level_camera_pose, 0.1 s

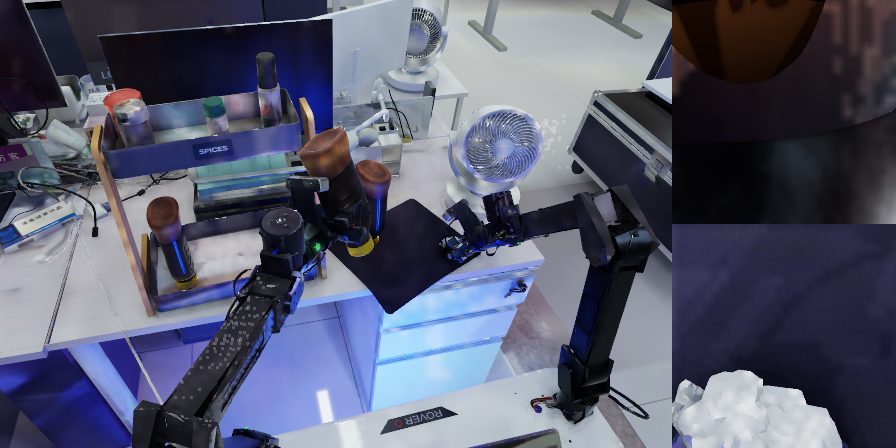R 297 844 811, -44 75 50, 76 1 65, 45. L 18 538 617, 54 1 84, 79 -35 -51, 56. Camera 867, 0 69 73, 100 0 0
R574711453456575550576501565045 L504634404554501584579465449056

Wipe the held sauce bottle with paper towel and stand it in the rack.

R574701449455574550575501566000 L504634404554501584579465450016
